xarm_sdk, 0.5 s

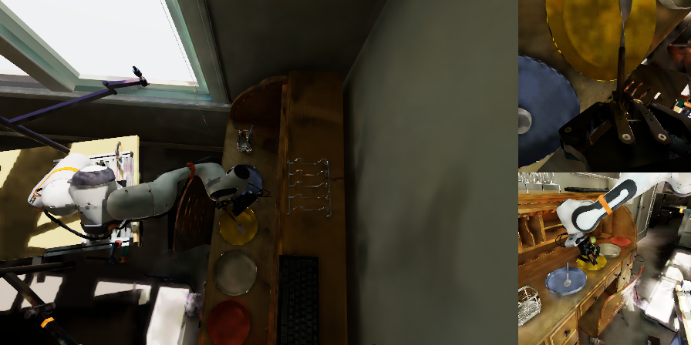R 580 -131 88, -35 -21 -91, -73 -55 41, 13. Camera 739 -320 1270, 3 28 -96, 99 -13 0
arm.set_servo_cartesian([579.7, -131.3, 87.8, 155.9, 2.2, -53.6])
arm.set_gripper_position(127)

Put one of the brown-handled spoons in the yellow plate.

arm.set_servo_cartesian([573.2, -129.4, 59.1, 155.8, 2.8, -52.7])
arm.set_gripper_position(0)
